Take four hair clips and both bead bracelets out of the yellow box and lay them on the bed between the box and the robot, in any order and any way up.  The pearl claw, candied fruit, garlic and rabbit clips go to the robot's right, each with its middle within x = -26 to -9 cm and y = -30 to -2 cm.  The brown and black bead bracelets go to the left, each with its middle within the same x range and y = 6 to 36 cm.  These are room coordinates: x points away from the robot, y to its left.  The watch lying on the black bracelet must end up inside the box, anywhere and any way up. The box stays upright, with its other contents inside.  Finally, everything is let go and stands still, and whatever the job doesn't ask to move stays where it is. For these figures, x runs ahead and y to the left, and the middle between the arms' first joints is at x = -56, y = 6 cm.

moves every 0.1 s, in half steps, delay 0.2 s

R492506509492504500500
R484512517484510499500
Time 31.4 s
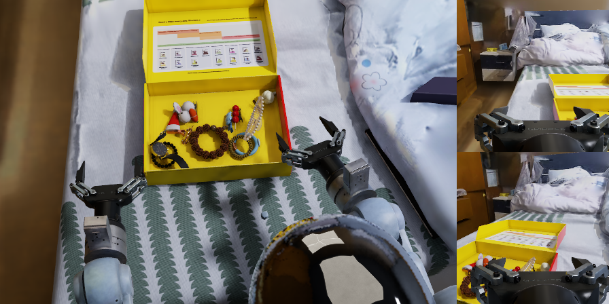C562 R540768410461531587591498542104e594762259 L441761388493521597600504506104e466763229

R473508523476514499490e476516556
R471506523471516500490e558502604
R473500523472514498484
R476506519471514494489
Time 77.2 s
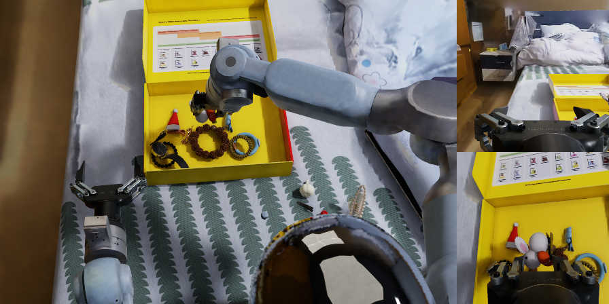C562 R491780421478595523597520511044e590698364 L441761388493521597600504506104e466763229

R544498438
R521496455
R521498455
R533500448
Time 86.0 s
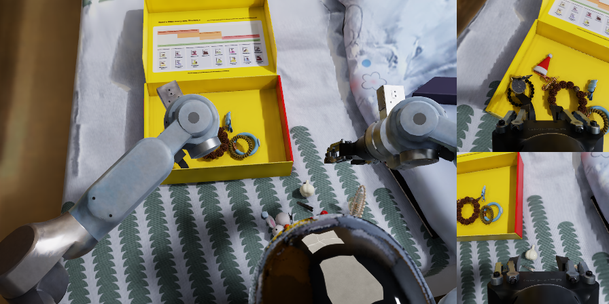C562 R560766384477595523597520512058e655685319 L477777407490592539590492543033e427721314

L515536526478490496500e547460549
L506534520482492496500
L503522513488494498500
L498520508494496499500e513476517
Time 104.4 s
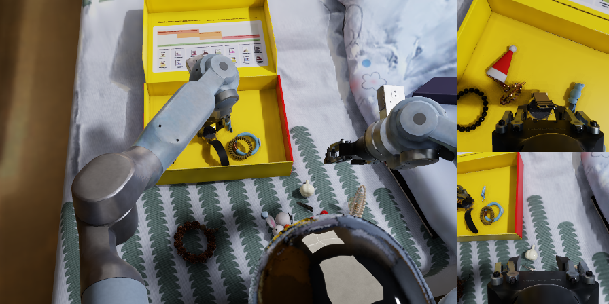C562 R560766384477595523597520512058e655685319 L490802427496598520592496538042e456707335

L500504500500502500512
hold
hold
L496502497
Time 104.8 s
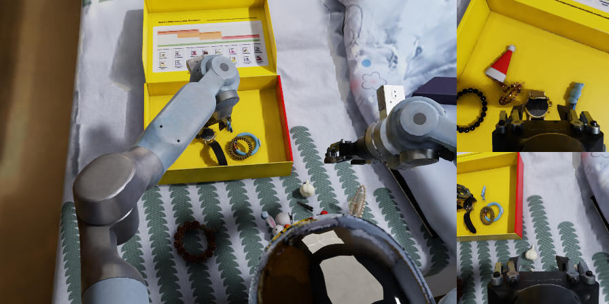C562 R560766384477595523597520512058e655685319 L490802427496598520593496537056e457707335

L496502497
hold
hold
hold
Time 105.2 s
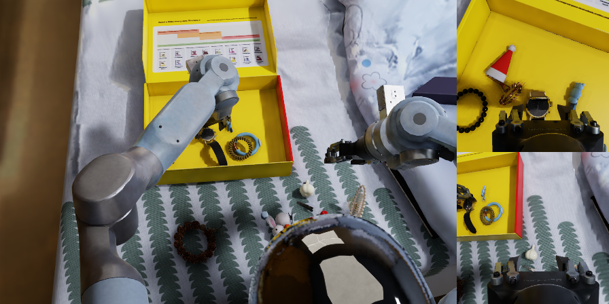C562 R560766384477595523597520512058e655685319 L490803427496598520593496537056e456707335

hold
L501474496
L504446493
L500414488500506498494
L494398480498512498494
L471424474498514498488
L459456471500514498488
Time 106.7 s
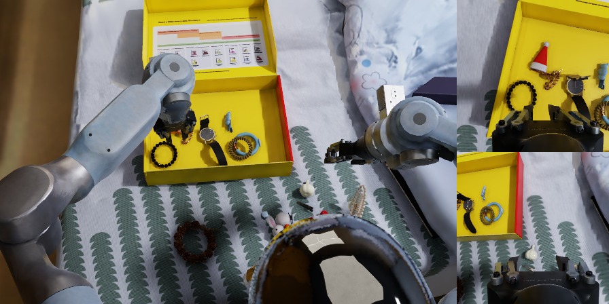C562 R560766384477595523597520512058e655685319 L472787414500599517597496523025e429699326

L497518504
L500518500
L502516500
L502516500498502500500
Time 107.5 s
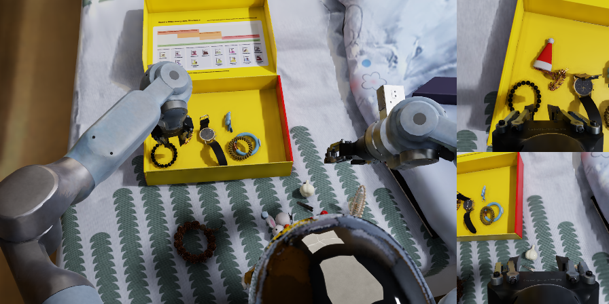C562 R560766384477595523597520512058e655685319 L471794413500599516598497521024e430699326

L504498503
L504498503
L504498503
L504498503
L504498503
L504498503
L502498502
hold
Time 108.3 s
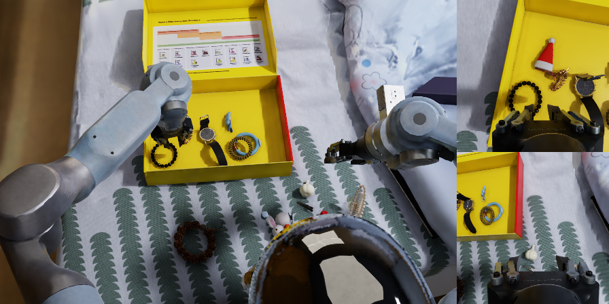C562 R560766384477595523597520512058e655685319 L470794414500599516598497521024e430699326

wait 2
L499518504
L496536507
L495544503
L496542501
L498532502
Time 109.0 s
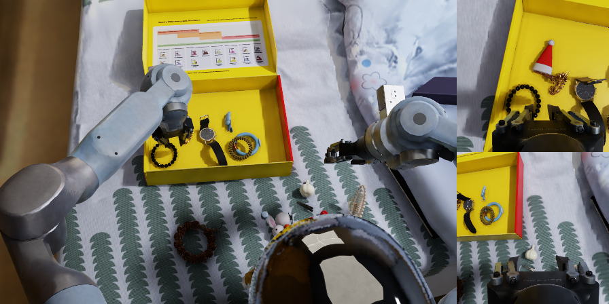C562 R560766384477595523597520512058e655685319 L470798415500599517598496522024e432700327

L496526499
L496514499500500500494e502494502
L498506498500502500494e500490502
L498500498500502500488
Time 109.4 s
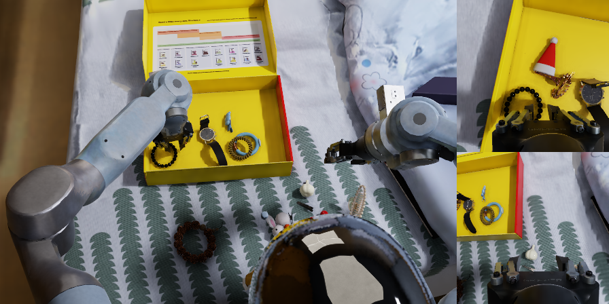C562 R560766384477595523597520512058e655685319 L470803416500599517598496522023e434703327

L501502496500500500489
L500502498500500500491
L498502498500500500493
L498502498498500500495
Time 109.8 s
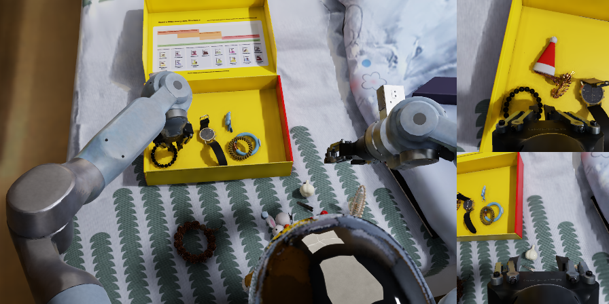C562 R560766384477595523597520512058e655685319 L470804416500599517598496521010e434701328

L496502497498500500495
L498502498500500500495
L498502498500500502504
L501482496
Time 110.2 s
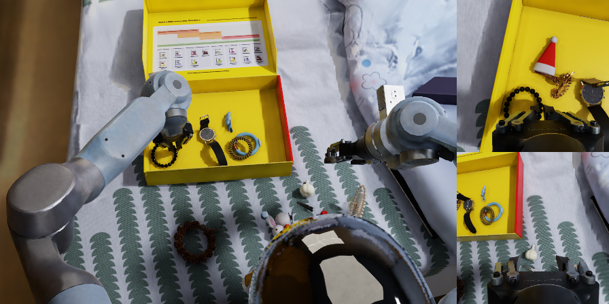C562 R560766384477595523597520512058e655685319 L470804416500599517598496521008e434701328

L503464495
L507438497
L507424495
L509428498
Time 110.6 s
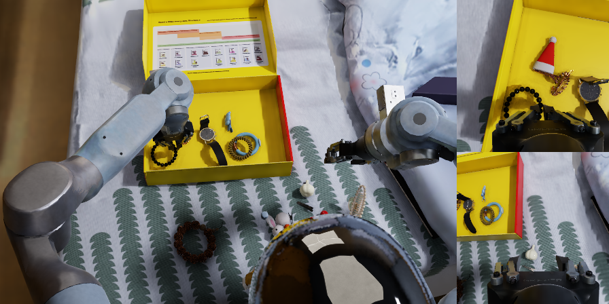C562 R560766384477595523597520512058e655685319 L470799415499599516598497522008e433699328

L506442499
L502470498
L502490500
hold
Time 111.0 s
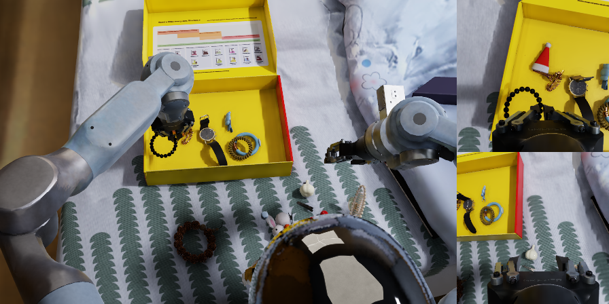C562 R560766384477595523597520512058e655685319 L472787415499599517598497521008e429694327

hold
L495484476
L489470453
L488466440
L491474433
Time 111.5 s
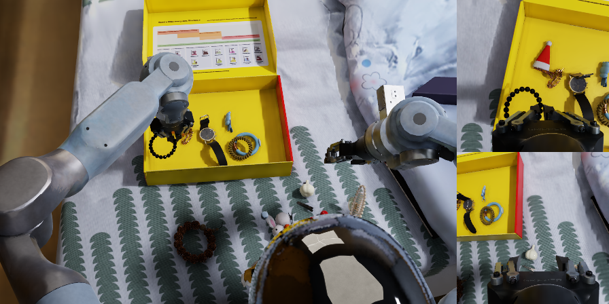C562 R560766384477595523597520512058e655685319 L471785411499599516598497522008e427692325

L492480431
L490486429
L491492427
L489496426
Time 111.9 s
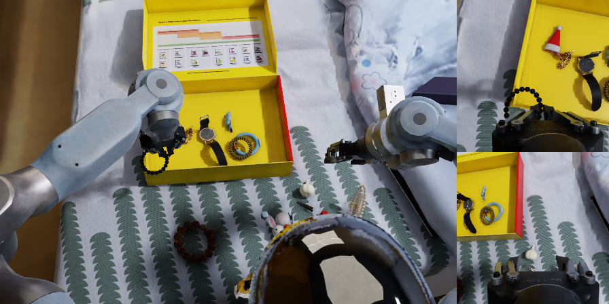C562 R560766384477595523597520512058e655685319 L468780398499599517597497522008e416690317

L489498426
L487498426
L487500426
L487502426
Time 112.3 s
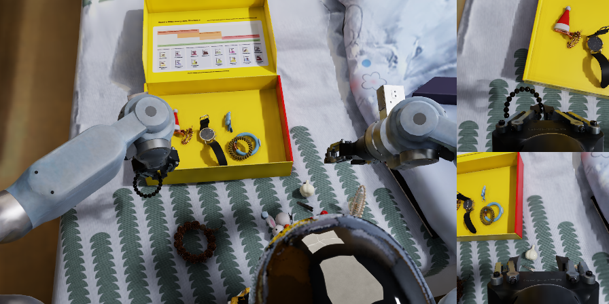C562 R560766384477595523597520512058e655685319 L465779384500599517597497522008e407689308

L487504424
L487504424e468486448
L489516426e473490452
L488526432
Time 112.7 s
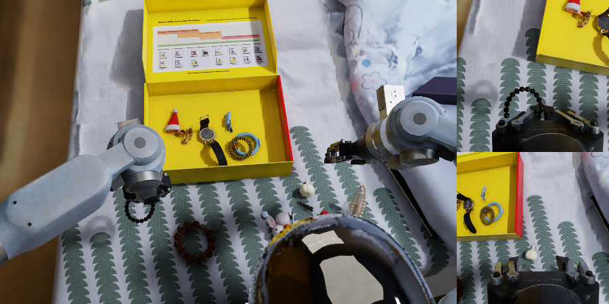C562 R560766384477595523597520512058e655685319 L462779370500599517597497522008e400688298

L489532432
L492548447
L497556465
L497554473
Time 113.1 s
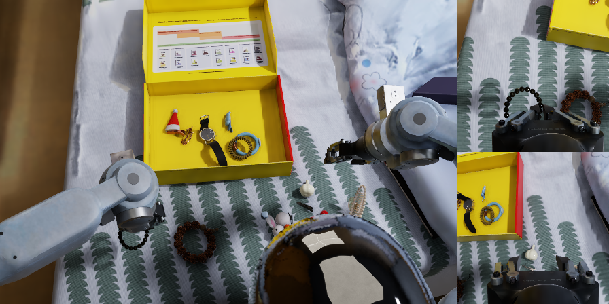C562 R560766384477595523597520512058e655685319 L459784358499598517598497522008e396688290

L496542479
L497526487
L495522493
L496524497
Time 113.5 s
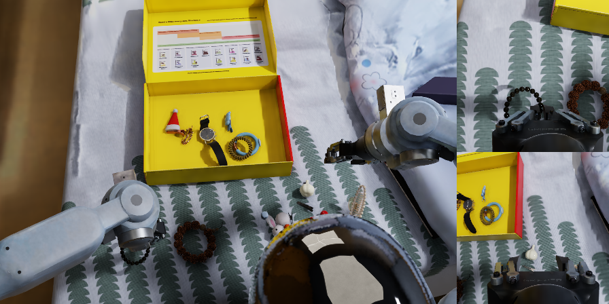C562 R560766384477595523597520512058e655685319 L459793353500599517598497521008e396691288

L497524495
L501520496
L500518498
L500518498
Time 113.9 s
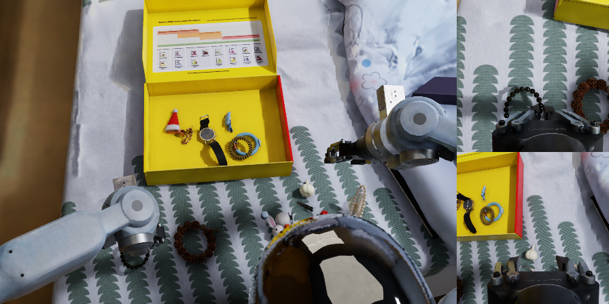C562 R560766384477595523597520512058e655685319 L459797352500599517598497521008e396693288

L498516498
L498512498
L500510498
L500506500
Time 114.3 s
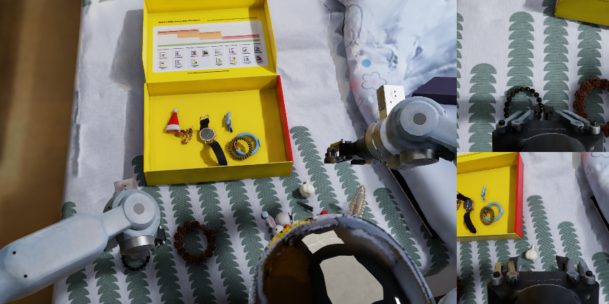C562 R560766384477595523597520512058e655685319 L458800352500599517598497521008e396694288

hold
hold
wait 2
L500502498500502500515
L500502498500500500515
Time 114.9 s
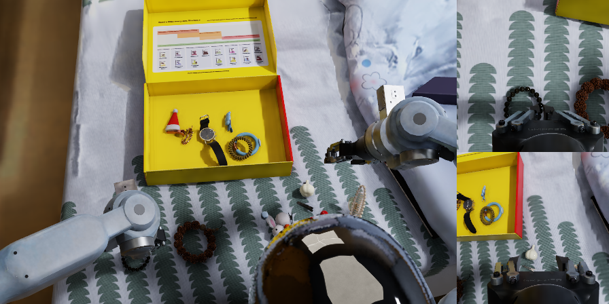C562 R560766384477595523597520512058e655685319 L458801352500599517598497522008e396694289

L500500498500500500511
hold
hold
hold
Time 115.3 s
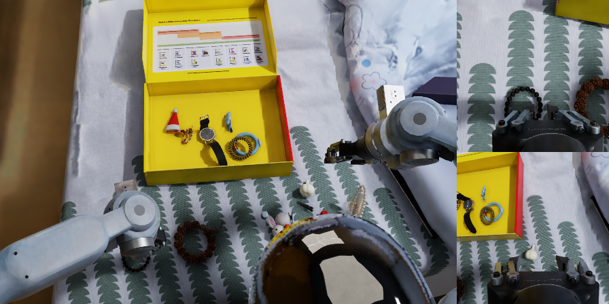C562 R560766384477595523597520512058e655685319 L458801352500599517598497521021e396694288

hold
L501472494
L502444492
L496410497
L488392500
L468390508
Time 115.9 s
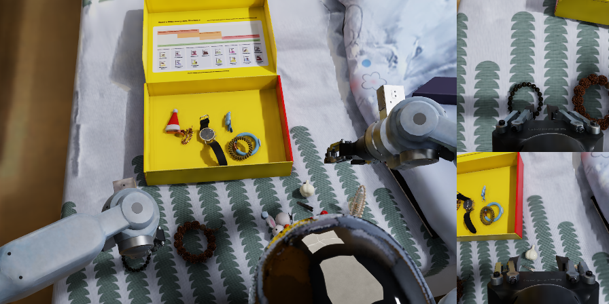C562 R560766384477595523597520512058e655685319 L458794350499599516598497521022e395691286

L454396513
L450416516
L456432517
L473462511
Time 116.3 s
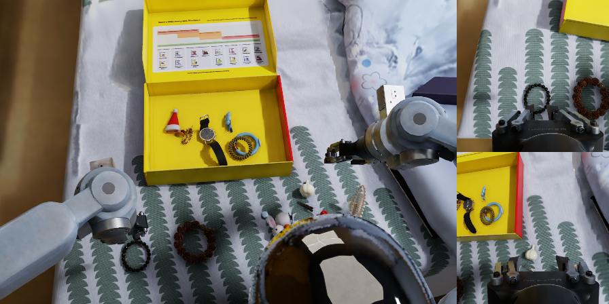C562 R560766384477595523597520512058e655685319 L451774350500599516598497521022e391683278

L488486508
L500498502
hold
hold
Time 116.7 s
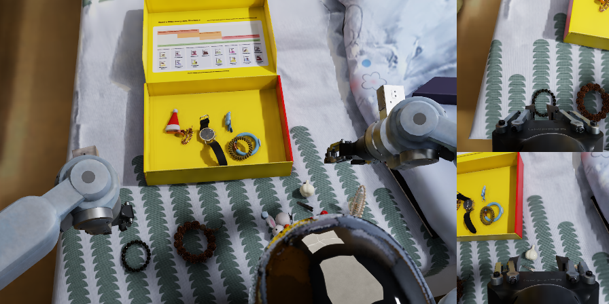C562 R560766384477595523597520512058e655685319 L447768352500599517598497521022e390680274

hold
hold
hold
hold
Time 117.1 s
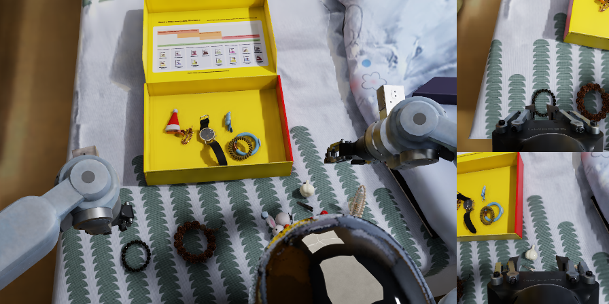C562 R560766384477595523597520512058e655685319 L447768352500599517598497521022e390680274

hold
hold
hold
hold
